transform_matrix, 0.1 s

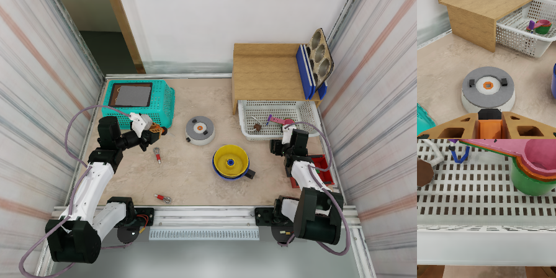R 304 -338 68, 72 1 -69, 1 -100 0, 54. L 283 171 224, 58 -75 -32, -79 -62 1, 14. Camera -168 -28 960, 48 1 -88, 0 -100 -1
right matrix: 0.692 0.011 0.722 0.304 0.007 -1.000 0.008 -0.338 0.722 0.000 -0.692 0.068; gripper: 0.054
left matrix: 0.205 -0.787 0.583 0.283 -0.250 -0.618 -0.746 0.171 0.946 0.007 -0.323 0.224; gripper: 0.014

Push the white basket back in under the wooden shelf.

right matrix: 0.668 -0.008 0.744 0.343 -0.002 -1.000 -0.009 -0.341 0.744 0.005 -0.668 0.080
left matrix: 0.204 -0.787 0.583 0.282 -0.251 -0.617 -0.746 0.171 0.946 0.006 -0.323 0.224; gripper: 0.000
